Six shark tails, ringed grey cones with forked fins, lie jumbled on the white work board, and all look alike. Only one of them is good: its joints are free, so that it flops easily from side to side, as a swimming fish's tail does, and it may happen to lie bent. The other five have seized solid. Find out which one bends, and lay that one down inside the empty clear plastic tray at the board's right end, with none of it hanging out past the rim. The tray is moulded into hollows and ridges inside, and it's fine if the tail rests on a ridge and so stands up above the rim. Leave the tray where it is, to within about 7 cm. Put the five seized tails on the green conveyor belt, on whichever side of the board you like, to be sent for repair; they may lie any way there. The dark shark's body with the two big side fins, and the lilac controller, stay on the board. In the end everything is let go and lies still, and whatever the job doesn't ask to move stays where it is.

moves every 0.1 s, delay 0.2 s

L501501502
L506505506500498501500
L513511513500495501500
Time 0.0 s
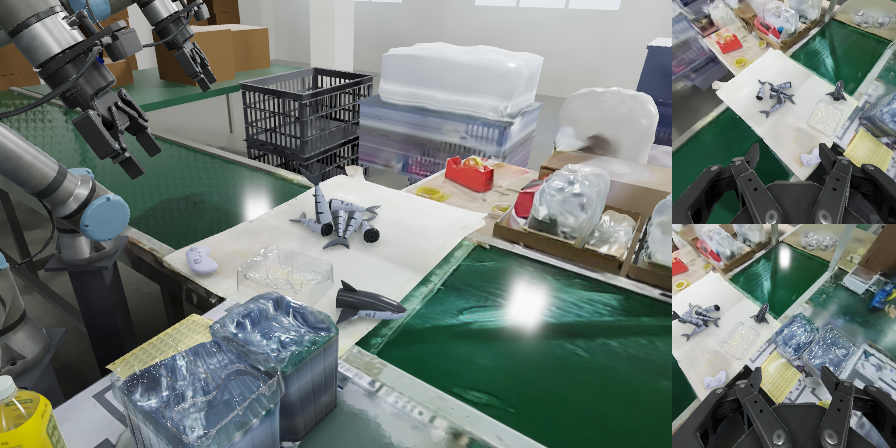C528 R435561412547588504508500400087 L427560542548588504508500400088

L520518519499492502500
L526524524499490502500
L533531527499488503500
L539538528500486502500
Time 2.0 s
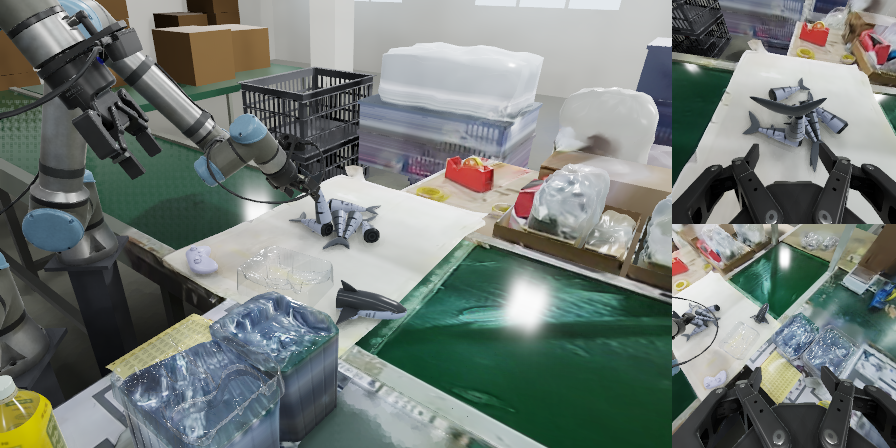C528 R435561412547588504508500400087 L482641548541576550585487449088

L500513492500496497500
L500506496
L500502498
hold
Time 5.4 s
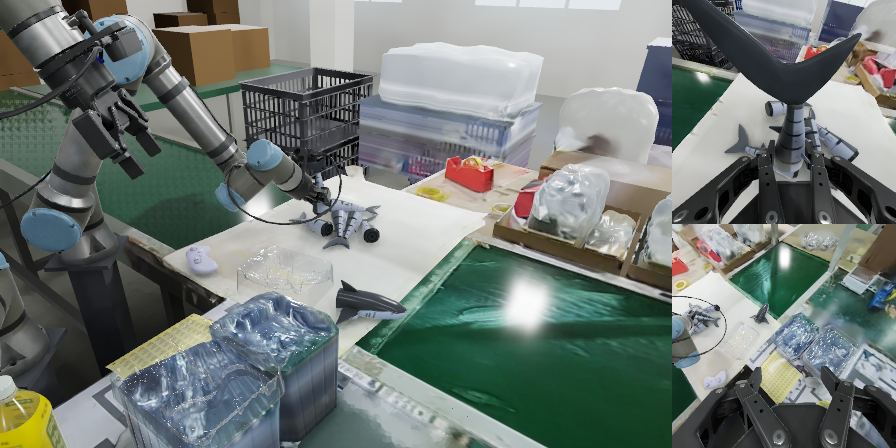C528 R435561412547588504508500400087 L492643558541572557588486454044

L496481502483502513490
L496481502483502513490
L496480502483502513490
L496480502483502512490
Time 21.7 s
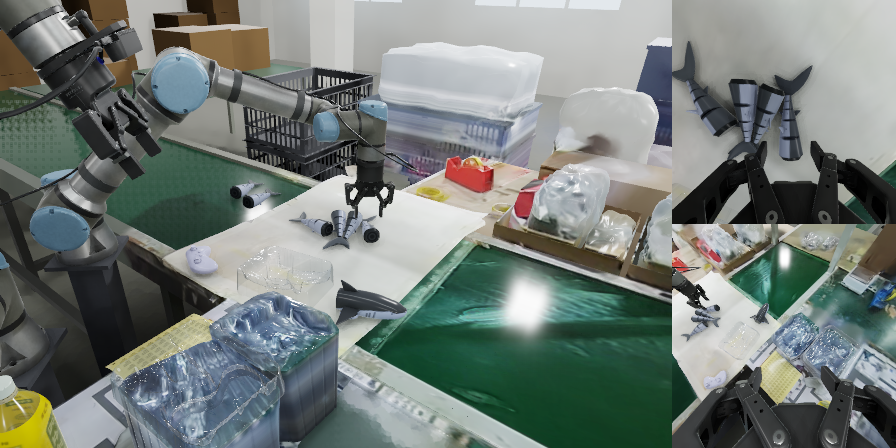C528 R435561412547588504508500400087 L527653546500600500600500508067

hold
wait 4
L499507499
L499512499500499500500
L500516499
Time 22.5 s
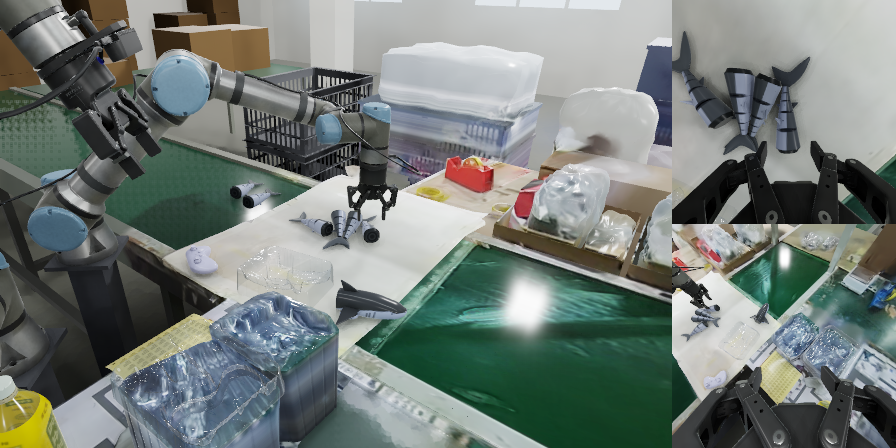C528 R435561412547588504508500400087 L527654545500600500600500509067

L500515500
L500515500
L500515500
L500516500
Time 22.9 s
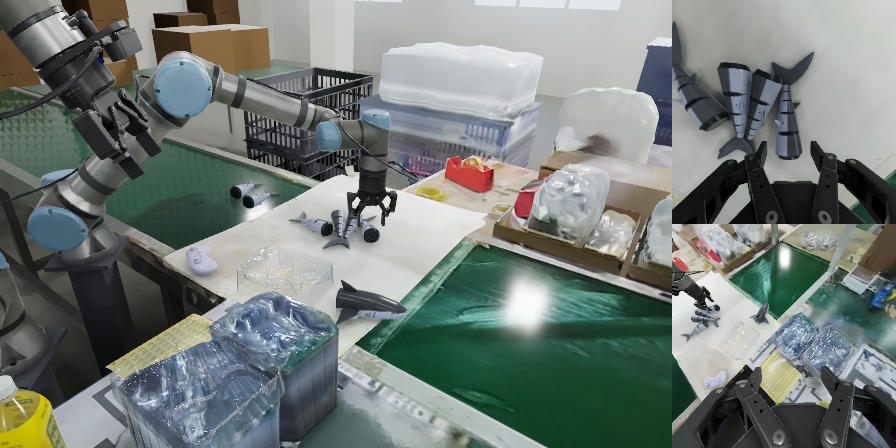C528 R435561412547588504508500400087 L527659545500600500600500509067

L500516500
L500514500499500500492
L500512500499500500492
L500507500500500500460
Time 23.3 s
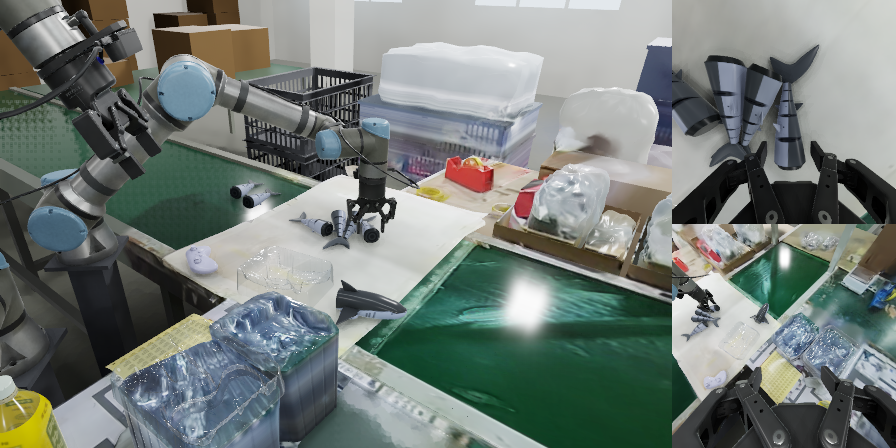C528 R435561412547588504508500400087 L527664545500600500600500509067

L500504501500500500460
L500501500500500500460
L500501500500500500465
L500493500500500500466
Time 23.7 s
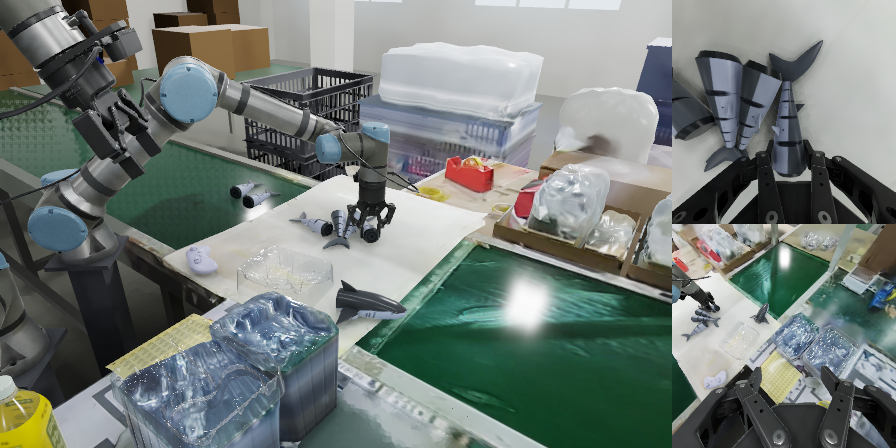C528 R435561412547588504508500400087 L527666545500600500600500509045

L500485500500500500466
L500468500
L502456500
L502446500
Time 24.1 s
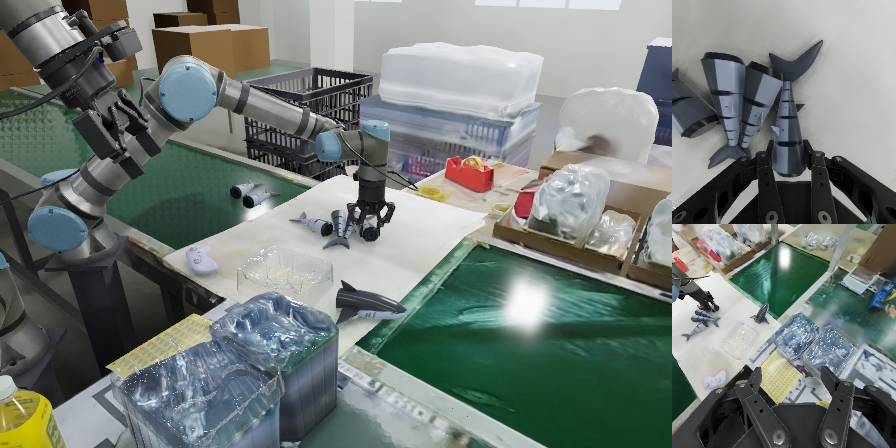C528 R435561412547588504508500400087 L527662545499600500600501509045

L501445500
L501442500
L501443500
L501448500
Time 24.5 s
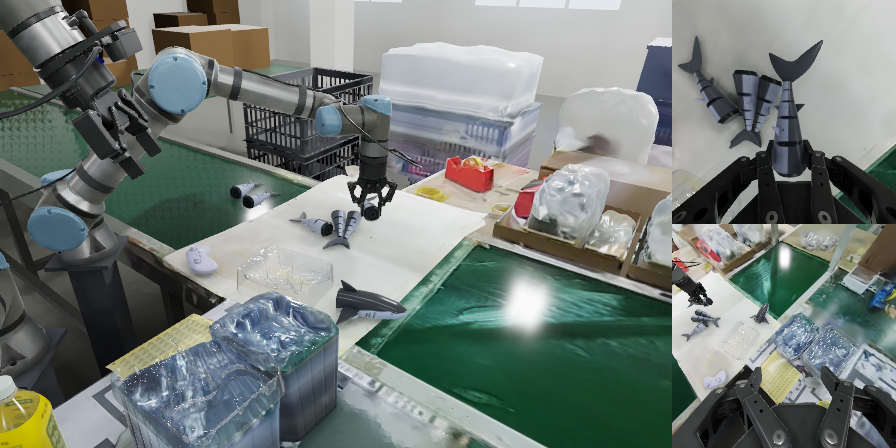C528 R435561412547588504508500400087 L527641545499600500600501509045

L501455500
L501473500
L501486500
L500496500
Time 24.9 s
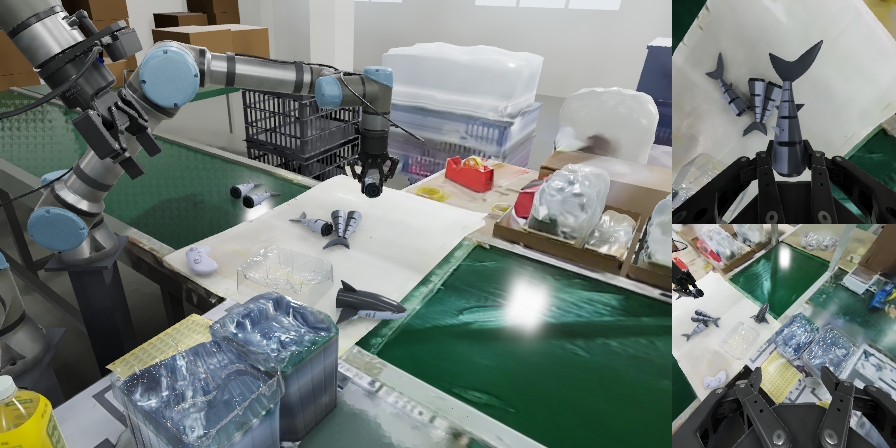C528 R435561412547588504508500400087 L527628545499600500600501509045

L500497500
hold
hold
hold
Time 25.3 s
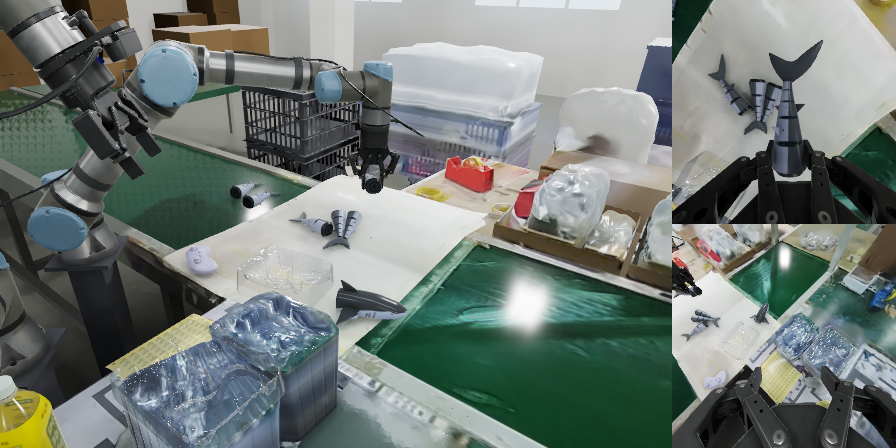C528 R435561412547588504508500400087 L527627545500600500600500509045

L498500503
L493503512500497500490
L484506526500493500490
L474510539500489500490
L464512548500487499490
L454515555500484499490
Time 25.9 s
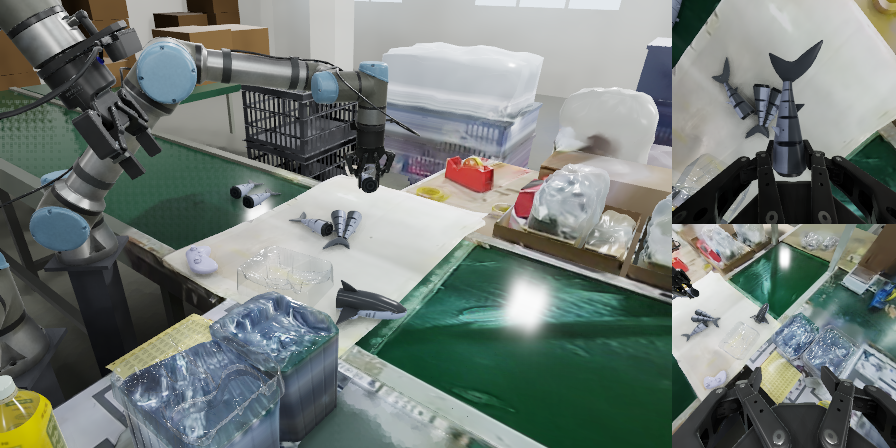C528 R435561412547588504508500400087 L522629553500600500599500516045

L444518559500482499490
L434521559501480500490
L425523556501479500490
L416525551501477500490
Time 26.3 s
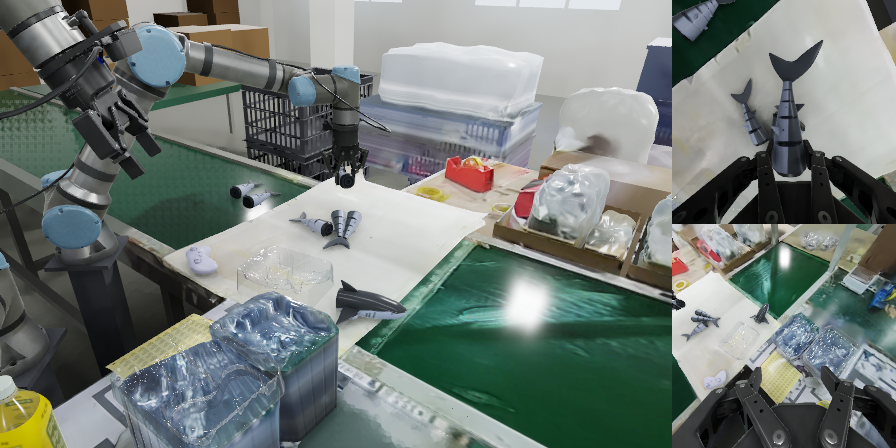C528 R435561412547588504508500400087 L503635573501600500593499537045

L411526544500477499490
L408527535500477499490
L408527525500477499490
L410526516500477500490
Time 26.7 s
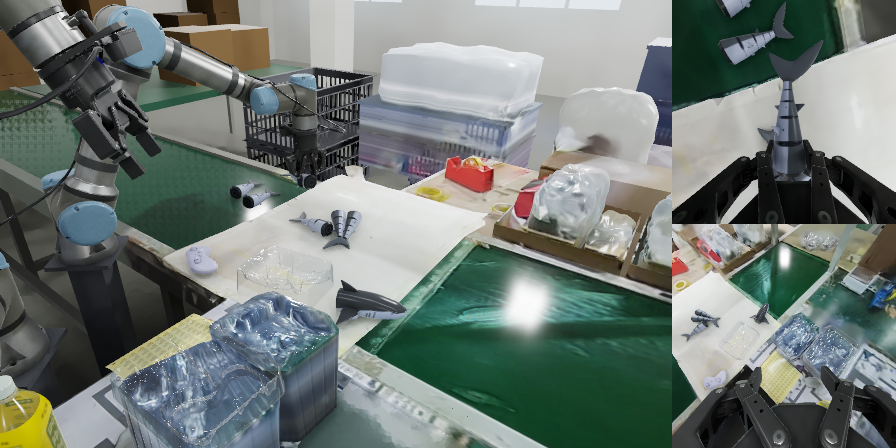C528 R435561412547588504508500400087 L471645590501600501578498562045

L415525507500478500490
L421523500500480500490
L429521494501483500490
L440519490501485500490
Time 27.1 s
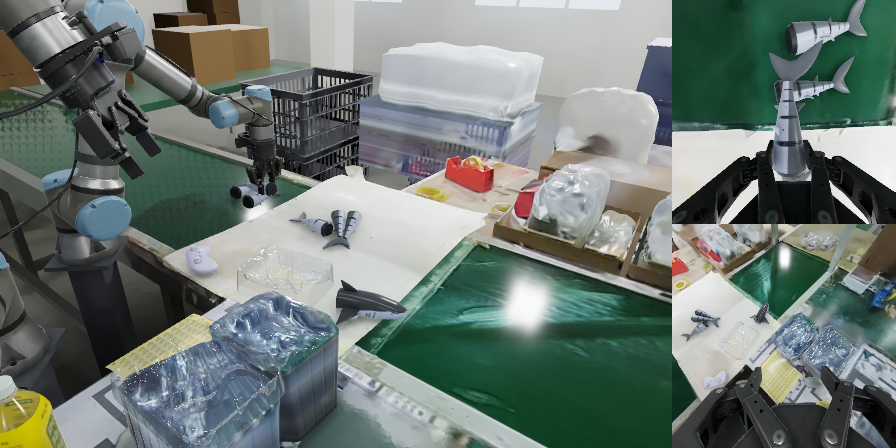C528 R435561412547588504508500400087 L439654594501600501558498582045

L452516489500488500490
L465512491500490499490
L480506494500494499490
L492503497
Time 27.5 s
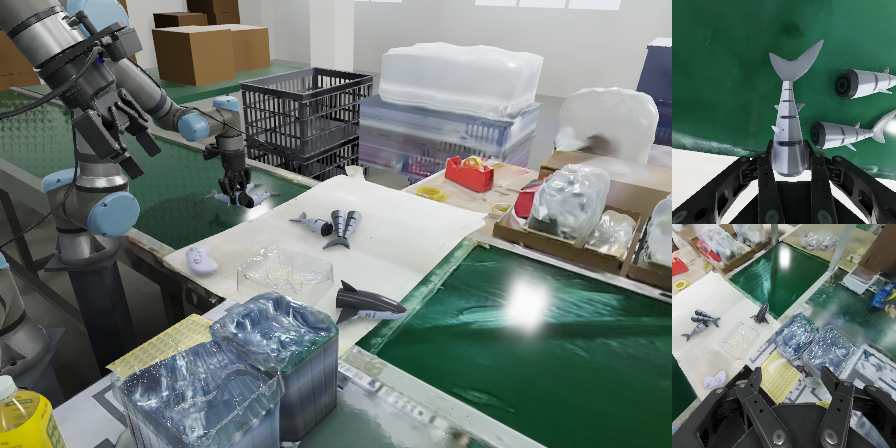C528 R435561412547588504508500400087 L420660590501600502544498590045

L498501499
hold
hold
hold
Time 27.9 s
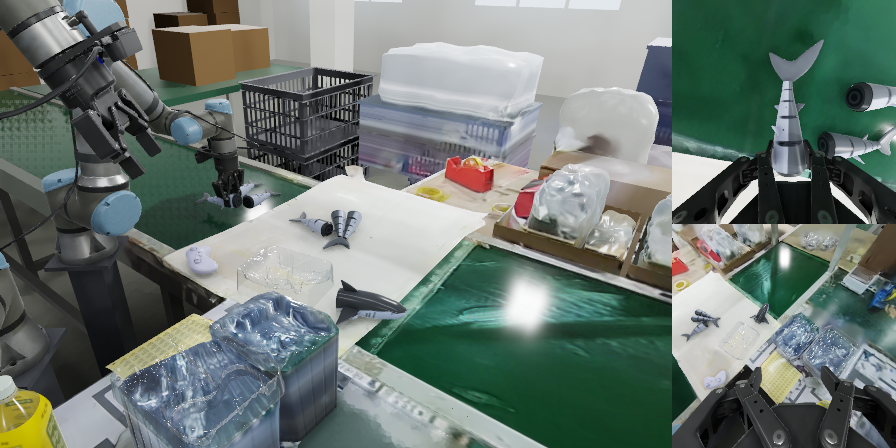C528 R435561412547588504508500400087 L418661590502600502541497591045

hold
L500505500
L500511500
L500514500
L500515500
L500512500
L500511500
